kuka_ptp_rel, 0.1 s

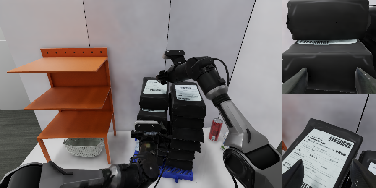R joints 20 108 -138 -3 61 1, 496 -142 462, 84 27 -47, 31 -95 -1, 55. L joints -63 110 -80 -72 -58 60, 368 -78 315, 98 -21 -2, -21 -98 -1, 58. Camera -90 -22 683, 89 -2 -45, -3 -100 -1

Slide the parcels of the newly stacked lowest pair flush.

R: PTP_REL {A1 0.18, A2 0.61, A3 0.11, A4 0.45, A5 -0.58, A6 -0.25}
R: GRIP(54.9)
L: PTP_REL {A1 0.36, A2 0.29, A3 -0.43, A4 0.15, A5 0.35, A6 0.01}
L: GRIP(58.2)
